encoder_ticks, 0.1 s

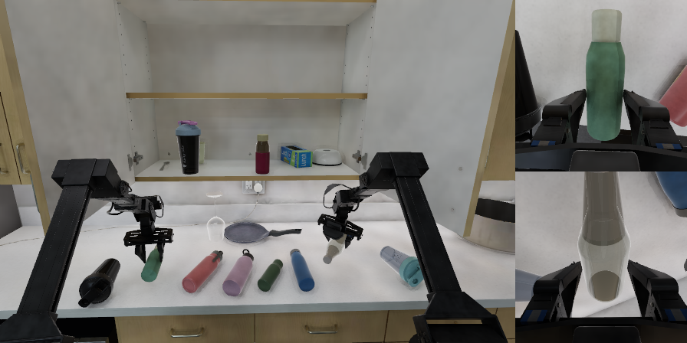R joints -3 47 -18 -4 40 -145, 605 -347 114, 35 -7 -94, 57 81 15, 58. L joints 2 48 -20 0 48 -1, 569 313 98, 22 0 -97, 6 -100 1, 48. Camera -286 13 627, 96 -7 -25, -7 -100 0
2012,2578,1838,2006,2504,399,58,2075,2591,1817,2045,2589,2031,48

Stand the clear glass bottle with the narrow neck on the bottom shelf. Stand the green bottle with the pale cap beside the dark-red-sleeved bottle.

2018,2528,1853,2035,2490,500,37,2042,2511,1874,2032,2522,2028,31
